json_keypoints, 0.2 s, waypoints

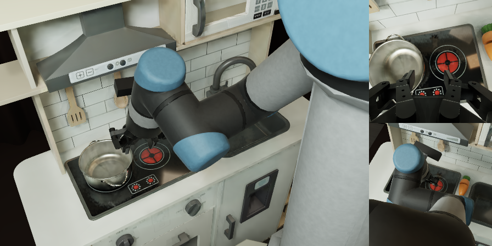R 423 180 91, 39 3 -92, -14 -99 -10, 48. Camera -111 376 671, 64 -37 -68, -50 -86 0
{"arm": {"points": [376.1, 176.2, 201.1, 428.1, 213.6, 94.1, 418.4, 146.9, 87.6]}}

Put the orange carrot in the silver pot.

{"arm": {"points": [380.4, 110.9, 211.9, 434.6, 153.1, 105.9, 430.2, 74.5, 101.7]}}
